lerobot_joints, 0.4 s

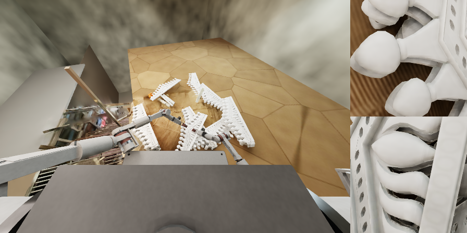R joints 105 -73 -117 -84 21 52 48, 547 -198 89, 57 24 -79, -26 -85 -45, 78. L joints -124 -104 143 -36 -56 44 14, 624 -85 80, 6 -62 -78, -63 -64 45, 78. Torso joints 11. Base. Camera 114 -1 948, 59 0 -81, 0 -100 0
{"right_j1.pos": 104.8, "right_j2.pos": -72.9, "right_j3.pos": -116.8, "right_j4.pos": -84.2, "right_j5.pos": 21.2, "right_j6.pos": 52.2, "right_j7.pos": 47.7, "right_grip.pos": 100, "left_j1.pos": -124.2, "left_j2.pos": -104.0, "left_j3.pos": 142.7, "left_j4.pos": -36.0, "left_j5.pos": -55.7, "left_j6.pos": 43.9, "left_j7.pos": 14.1, "left_grip.pos": 100, "t1.pos": 10.9, "forward.pos": 0.0, "left.pos": 0.0, "turn_left.pos": 0.0}

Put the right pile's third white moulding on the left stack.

{"right_j1.pos": 105.3, "right_j2.pos": -73.7, "right_j3.pos": -117.2, "right_j4.pos": -82.4, "right_j5.pos": 20.8, "right_j6.pos": 51.2, "right_j7.pos": 47.7, "right_grip.pos": 100, "left_j1.pos": -125.1, "left_j2.pos": -104.8, "left_j3.pos": 145.0, "left_j4.pos": -32.9, "left_j5.pos": -59.2, "left_j6.pos": 41.7, "left_j7.pos": 15.4, "left_grip.pos": 100, "t1.pos": 10.9, "forward.pos": 0.0, "left.pos": 0.0, "turn_left.pos": 0.0}
